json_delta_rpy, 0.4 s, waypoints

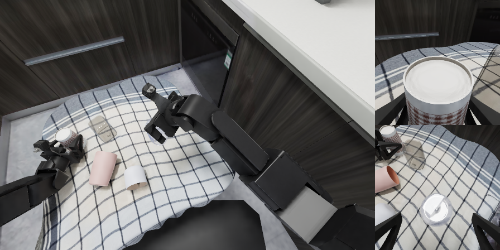R 493 112 179, 36 60 -71, 87 -49 2, 98. L 494 457 45, 99 -1 -14, -1 -100 4, 61. Base. Camera 218 26 615, 50 -1 -87, -1 -100 0

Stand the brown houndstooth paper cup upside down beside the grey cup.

{"right": {"position": {"x": -0.1, "y": 0.0, "z": -0.1}, "rotation": {"roll": -0.1, "pitch": 0.0, "yaw": 0.1}, "grip": 1.00}, "left": {"position": {"x": 0.9, "y": 4.1, "z": -3.7}, "rotation": {"roll": 0.7, "pitch": 0.4, "yaw": 0.0}, "grip": 0.59}}
